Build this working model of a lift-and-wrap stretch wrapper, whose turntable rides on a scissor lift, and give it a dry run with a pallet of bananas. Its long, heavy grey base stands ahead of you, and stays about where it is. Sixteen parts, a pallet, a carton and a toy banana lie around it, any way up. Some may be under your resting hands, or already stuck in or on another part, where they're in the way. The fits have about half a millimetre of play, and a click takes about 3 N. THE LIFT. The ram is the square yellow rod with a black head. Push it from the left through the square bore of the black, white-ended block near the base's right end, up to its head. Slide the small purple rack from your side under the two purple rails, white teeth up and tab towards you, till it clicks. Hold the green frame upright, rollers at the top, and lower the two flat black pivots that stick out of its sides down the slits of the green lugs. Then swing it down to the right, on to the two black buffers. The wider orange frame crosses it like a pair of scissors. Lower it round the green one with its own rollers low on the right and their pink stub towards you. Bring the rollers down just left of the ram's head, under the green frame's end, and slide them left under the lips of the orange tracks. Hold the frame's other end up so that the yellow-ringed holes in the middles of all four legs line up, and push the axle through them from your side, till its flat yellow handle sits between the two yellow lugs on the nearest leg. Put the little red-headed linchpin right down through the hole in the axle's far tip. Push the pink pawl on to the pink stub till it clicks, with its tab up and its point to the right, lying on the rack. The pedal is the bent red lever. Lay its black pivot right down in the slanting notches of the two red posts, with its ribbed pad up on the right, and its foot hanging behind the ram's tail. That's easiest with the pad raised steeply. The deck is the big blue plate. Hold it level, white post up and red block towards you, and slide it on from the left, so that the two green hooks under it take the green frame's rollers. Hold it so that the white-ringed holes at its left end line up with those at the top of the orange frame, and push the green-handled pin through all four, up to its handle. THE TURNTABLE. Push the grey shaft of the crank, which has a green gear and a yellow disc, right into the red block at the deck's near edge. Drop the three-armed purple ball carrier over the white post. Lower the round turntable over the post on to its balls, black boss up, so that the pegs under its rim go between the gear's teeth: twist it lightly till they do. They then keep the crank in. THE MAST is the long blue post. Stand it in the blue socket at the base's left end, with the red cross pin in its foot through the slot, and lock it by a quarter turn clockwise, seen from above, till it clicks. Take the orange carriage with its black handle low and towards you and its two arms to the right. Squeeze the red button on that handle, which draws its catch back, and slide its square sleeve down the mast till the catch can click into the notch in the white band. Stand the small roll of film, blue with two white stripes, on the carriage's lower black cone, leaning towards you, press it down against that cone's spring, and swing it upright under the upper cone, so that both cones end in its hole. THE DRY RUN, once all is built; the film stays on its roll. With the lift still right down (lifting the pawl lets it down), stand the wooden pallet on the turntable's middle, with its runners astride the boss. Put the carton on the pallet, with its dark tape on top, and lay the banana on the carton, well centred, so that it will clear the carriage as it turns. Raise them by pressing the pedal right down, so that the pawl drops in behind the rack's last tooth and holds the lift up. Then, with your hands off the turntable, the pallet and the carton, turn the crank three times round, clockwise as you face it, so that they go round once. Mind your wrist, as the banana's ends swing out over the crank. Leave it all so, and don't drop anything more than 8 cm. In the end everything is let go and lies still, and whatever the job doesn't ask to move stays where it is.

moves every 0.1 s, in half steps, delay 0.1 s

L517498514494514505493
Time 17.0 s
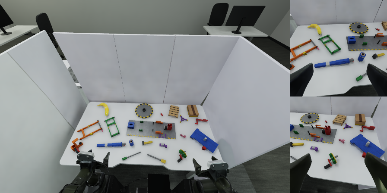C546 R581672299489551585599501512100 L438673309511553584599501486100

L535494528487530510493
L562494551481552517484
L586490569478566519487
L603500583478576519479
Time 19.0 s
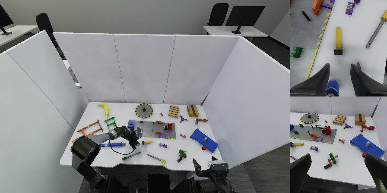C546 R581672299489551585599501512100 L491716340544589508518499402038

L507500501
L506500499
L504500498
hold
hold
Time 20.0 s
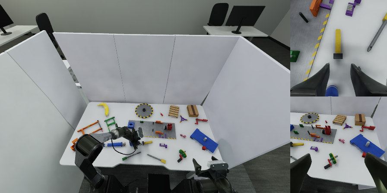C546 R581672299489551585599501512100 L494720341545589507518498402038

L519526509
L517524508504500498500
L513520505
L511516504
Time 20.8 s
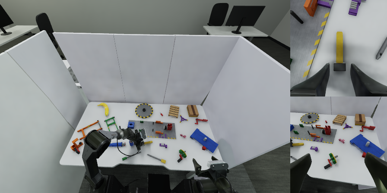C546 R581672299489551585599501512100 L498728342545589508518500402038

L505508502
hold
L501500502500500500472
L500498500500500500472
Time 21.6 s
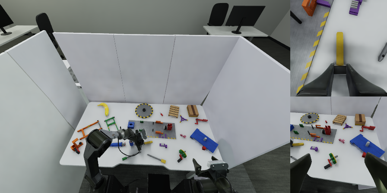C546 R581672299489551585599501512100 L499729343545589508518500402021

hold
hold
hold
hold
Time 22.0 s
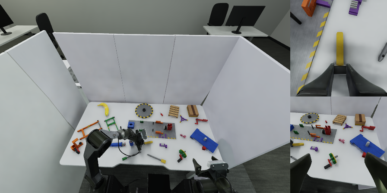C546 R581672299489551585599501512100 L499729343545589508518500402021

L500472500
L501446502
L517422528505502496490
L533412549507508492490
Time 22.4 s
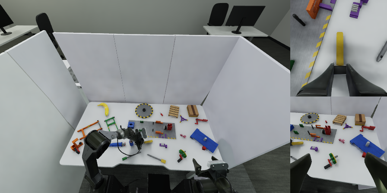C546 R581672299489551585599501512100 L499724344545589509519501402021

L553406575514510487490
L563402592518512486490
L567400601521516484490
L563402601520516487490
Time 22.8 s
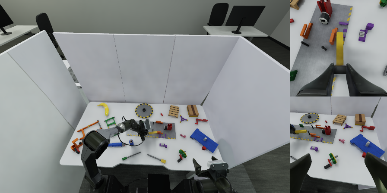C546 R581672299489551585599501512100 L511707359554582516513511401021

L551460600509522496490
L541516598497528508490
L516590570481530517490
L494636540469528525490
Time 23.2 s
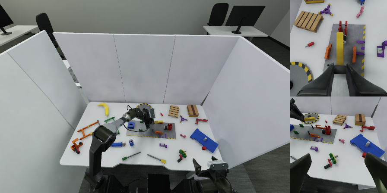C546 R581672299489551585599501512100 L519705377557581511501513401021

L490636511474520520490
L497616497481514515490
L515566495493508508490
L533528496499506503490
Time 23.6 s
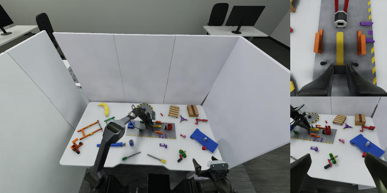C546 R581672299489551585599501512100 L518726378549587495493498400021

L530504498
L521496497
L507496497
hold
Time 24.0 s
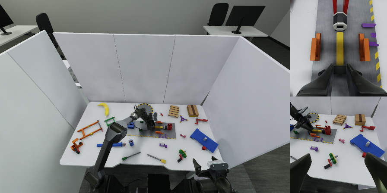C546 R581672299489551585599501512100 L522727378550587496491500400021

hold
L503496497
L506490495
L506490495
L505492496
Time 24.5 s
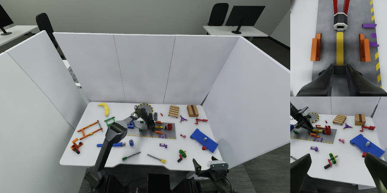C546 R581672299489551585599501512100 L522726378549587496491500400021

L503494497
L501496497
L501496497
L501496497
L501496497
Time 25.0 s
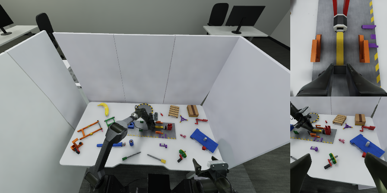C546 R581672299489551585599501512100 L522726378549587496491500400021

hold
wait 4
L503498501
L503496501
hold
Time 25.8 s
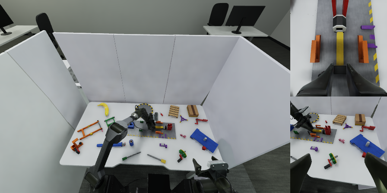C546 R581672299489551585599501512100 L522725377549587495491500400021

hold
hold
hold
L502502499
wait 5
L507502501
L513502501
L515502500
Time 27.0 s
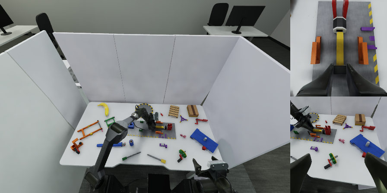C546 R581672299489551585599501512100 L523725378549587496491500400021

L515506495
L517506494
L519506494
L522502495
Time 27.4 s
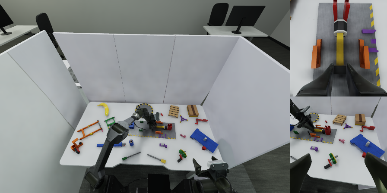C546 R581672299489551585599501512100 L526725377549587496491500400021

L521500497
L518502496
L516502497
L518502496
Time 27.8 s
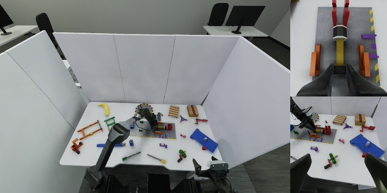C546 R581672299489551585599501512100 L528725377549587496491500400022

L513502499
L514500498
L514500498
L512502497
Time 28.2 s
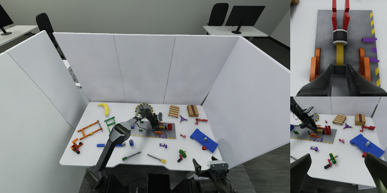C546 R581672299489551585599501512100 L531725377549587496491500400022

L514502496
L516502497
L513502499
L514502498
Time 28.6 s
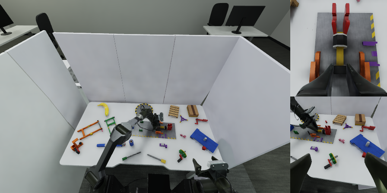C546 R581672299489551585599501512100 L533725377549587496491500400022

L514502498
L512502497
L512502497
L514502498
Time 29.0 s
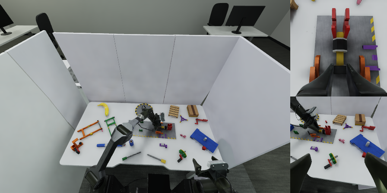C546 R581672299489551585599501512100 L535725377549587496491500400022

L514502498
L514502498
L514502498
L513502499
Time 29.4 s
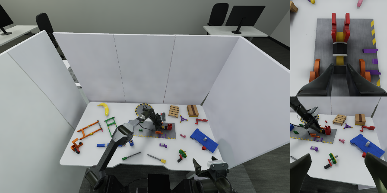C546 R581672299489551585599501512100 L537725377549587496491500400022

L514502498
L516502497
L514502498
L514502496
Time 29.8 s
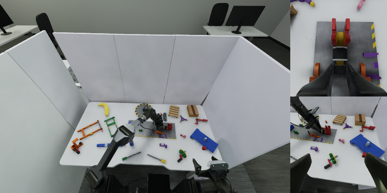C546 R581672299489551585599501512100 L540725376549587495491500400022

L516502497
L513502499
L508502499
L505504496
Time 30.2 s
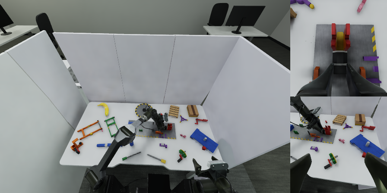C546 R581672299489551585599501512100 L541725376548587495491500400022

L505504496
L505504496
L505502496
L504502498
L504502498
L504502498
L504502498
L504502498
L504502498
L503502497
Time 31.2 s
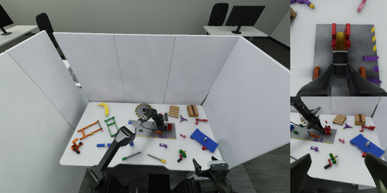C546 R581672299489551585599501512100 L541725376548588495491499400022

L503502497
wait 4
L502502499500500500514
L502502499500500500510
L502500499500500500506
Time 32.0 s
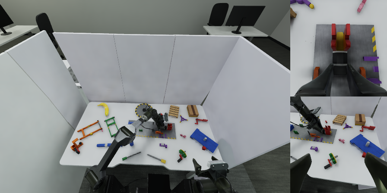C546 R581672299489551585599501512100 L542726376548587495490500400031

L495500502
L495500502
L495500502
L480478505
L467456508
L458444508
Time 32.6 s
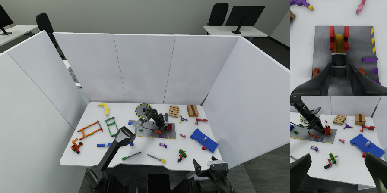C546 R581672299489551585599501512100 L542725375548587495490500400031

L457434511
L464448512
L474466511
L483482510
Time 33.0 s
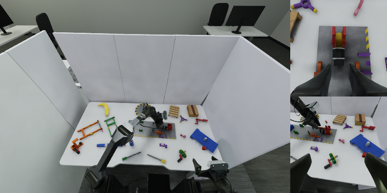C546 R581672299489551585599501512100 L538718376548587495491499400031

L485490507
L488488508
L488488508
L490488507
L493490508
